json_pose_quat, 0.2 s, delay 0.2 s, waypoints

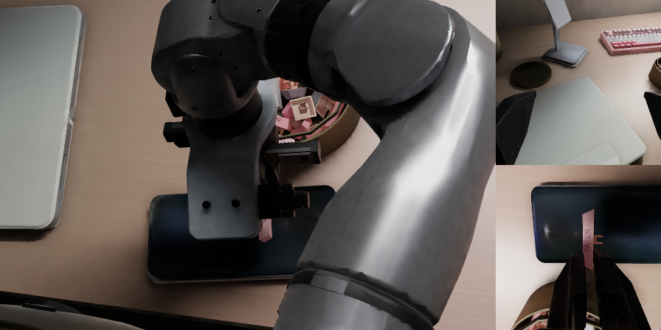R 196 -37 52, -28 -6 -96, -15 99 -2, 6. L 169 279 190, 90 -36 -26, -36 -93 3, 82. Camera 20 -212 708, 28 27 -92, 17 -96 -23
{"right": {"position": [0.196, -0.037, 0.052], "rotation": [0.145, 0.075, -0.986, 0.019], "gripper": 0.006}, "left": {"position": [0.169, 0.279, 0.190], "rotation": [0.125, 0.781, -0.137, 0.597], "gripper": 0.082}}

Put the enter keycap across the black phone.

{"right": {"position": [0.192, -0.040, 0.040], "rotation": [0.150, 0.074, -0.986, 0.023], "gripper": 0.000}}
